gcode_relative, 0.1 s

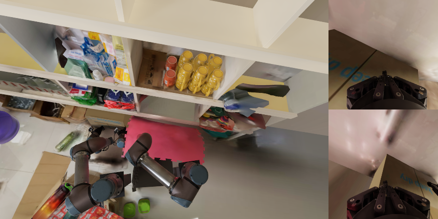R 519 243 219, 66 -3 -75, -15 97 -17, 0. L 599 517 108, 67 -18 -72, -5 96 -29, 0. Camera 76 -3 1923, 34 -12 -93, -14 -99 7

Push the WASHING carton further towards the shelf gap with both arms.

T1 G91 G1 X0.6 Y-0.4 Z0.3
T2 G91 G1 X0.9 Y-0.4 Z0.6 A0.0 B0.0 C0.0 S0.3
